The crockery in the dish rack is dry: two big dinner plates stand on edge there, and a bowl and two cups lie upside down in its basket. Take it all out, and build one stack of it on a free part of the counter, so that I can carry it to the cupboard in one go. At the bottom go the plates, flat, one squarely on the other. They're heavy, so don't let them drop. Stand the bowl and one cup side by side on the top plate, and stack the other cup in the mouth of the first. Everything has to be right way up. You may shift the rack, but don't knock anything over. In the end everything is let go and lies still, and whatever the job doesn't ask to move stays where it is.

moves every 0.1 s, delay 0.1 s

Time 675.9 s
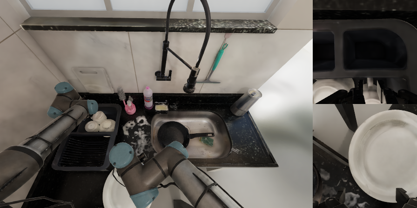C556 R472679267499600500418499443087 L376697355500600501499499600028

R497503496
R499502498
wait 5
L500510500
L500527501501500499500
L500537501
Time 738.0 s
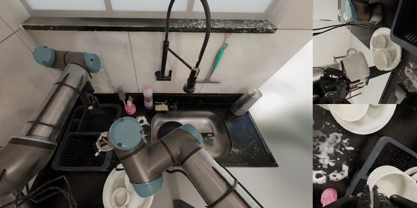C556 R452636293461589524416476452007 L431627317548550428485586549087

R508499490484489470493 L494501507510500507500
R507499490484490470493 L494501507510500507500
R506499492488492478493 L494501507510500507500
R504498495492495485493 L493501507511500507500
R502498497496497492493 L493502507511500507500
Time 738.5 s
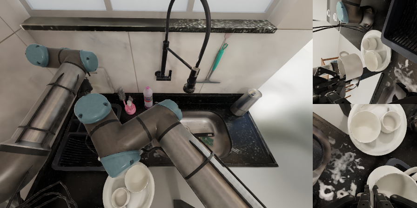C556 R454636290491599505417495445007 L429627319544561434478578558087

R501499498498498496493 L493502507510500507500
L495501506508500505500
L496501505507500505500
L496501505507500505500
L496501505507500504500
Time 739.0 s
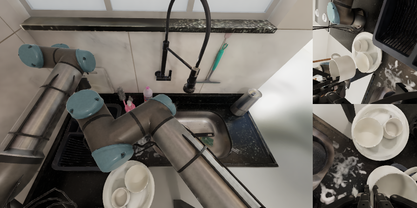C556 R454636289496600502418498443007 L427628321540570440474571565087

L496501505507500504500
L496501504506500504500
L497501504506500504500
L497501504505500504500
L497500504505500503500
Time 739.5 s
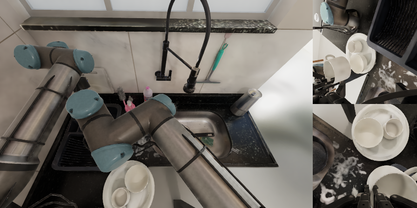C556 R454636289496600502418498443007 L426628322537575445471565570087

L497500504505500503500
L497500503505500503500
L497501503505500503500
L498501503504500503500
L498501503504500503500
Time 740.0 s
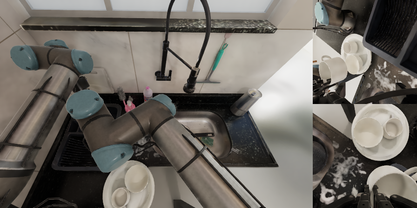C556 R454636289496600502418498443007 L425628323534579449469561573087

L498501503504500503500
L497501503504500503500
L497501504505500503500
L497500503504500502500
L498500502503500502500
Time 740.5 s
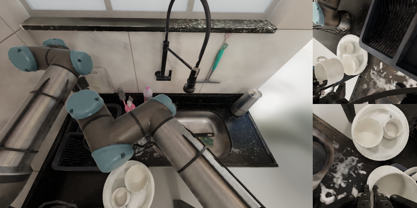C556 R454636289496600502418498443007 L424628324532582452467557575087

hold
hold
hold
hold
hold
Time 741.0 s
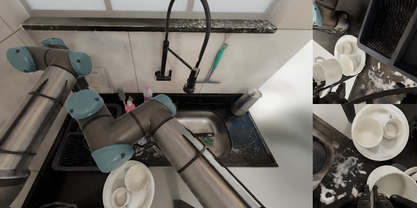C556 R454636289496600502418498443007 L424628324530584454466554577087

hold
R499505495
R497519481
R494540460499500499493
R494564436499500498493
R498584413499500497493
R500571426
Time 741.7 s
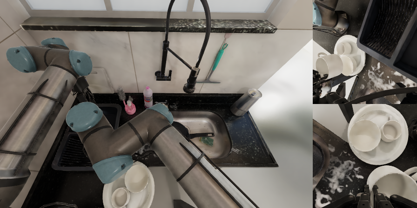C556 R453644281497600501418498443007 L424628324530584454466554577087

R507580414499499498493
R515583408499499498493
R515567426
R521568423499499498493
R524562429
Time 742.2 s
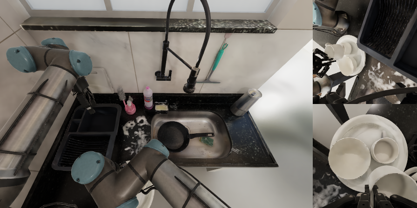C556 R455668256499600500418499443007 L424628324530584454466554577087

R522552440
R517537457
R511523473
R506512485
R503506493
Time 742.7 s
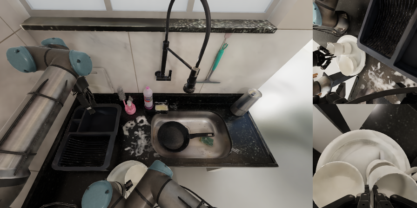C556 R461682240500600500418500442007 L424628324530584454466554577087

R501502497
hold
R499498502
R499498503
R499498503
R499498502
R499499502
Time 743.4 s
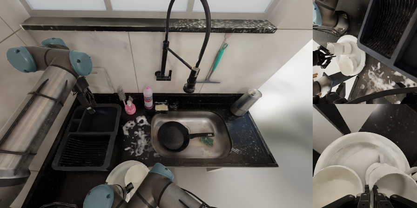C556 R462683239500600500418500442007 L424628324530584454466554577087

hold
hold
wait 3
R500505499
R500513499500500499493
R500517499
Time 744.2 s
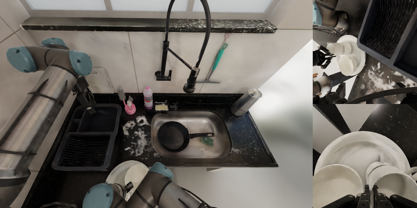C556 R461683239500600500418500442007 L424628324530584454466554577087

R500515499
R500511499
R500507499
R500504499
hold
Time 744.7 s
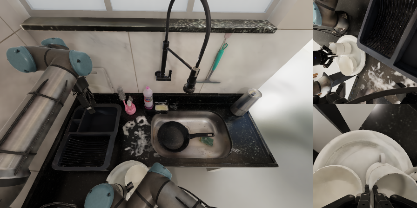C556 R461687239501600500418501442007 L424628324530584454466554577087

hold
hold
hold
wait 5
R500499500500500500528
R500499501500500500528
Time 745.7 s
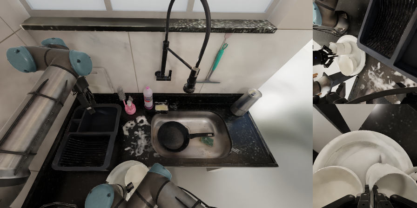C556 R462687239501600500418501442007 L424628324530584454466554577087

R500500501500500500528
R500500501500500500528
R500488500500500500522
R500475500500500500506
R500457505500500500540
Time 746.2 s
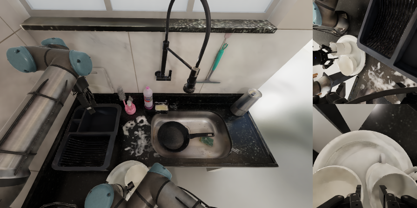C556 R461686239501600500418501442035 L424628324530584454466554577087

R500443510500500500540
R500433514500500500540
R500427517500500500540
R501443514500500500540
R501461510500500500527
